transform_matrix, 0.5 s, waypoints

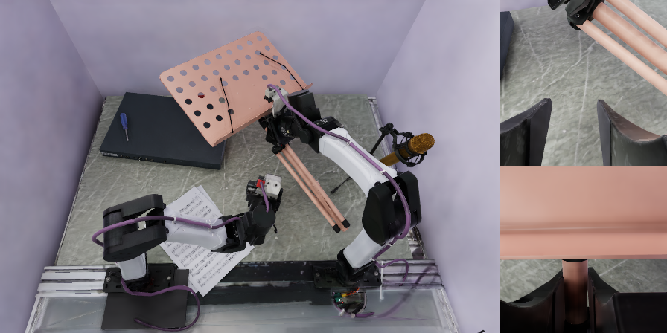R 387 -86 197, 55 53 -64, 64 -76 -9, 18. L 233 -69 167, 96 -25 -10, -26 -97 -3, 44. Camera -178 7 959, 51 -3 -86, -2 -100 2
right matrix: 0.536 0.639 0.553 0.387 0.361 -0.765 0.533 -0.086 0.763 -0.086 -0.641 0.197; gripper: 0.018
left matrix: 0.088 -0.256 0.963 0.233 -0.051 -0.966 -0.252 -0.069 0.995 -0.027 -0.099 0.167; gripper: 0.044

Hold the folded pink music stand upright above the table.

right matrix: 0.375 0.570 0.731 0.401 0.212 -0.821 0.531 -0.097 0.902 -0.044 -0.428 0.279; gripper: 0.000
left matrix: 0.089 -0.256 0.963 0.233 -0.051 -0.966 -0.252 -0.069 0.995 -0.027 -0.099 0.167; gripper: 0.045
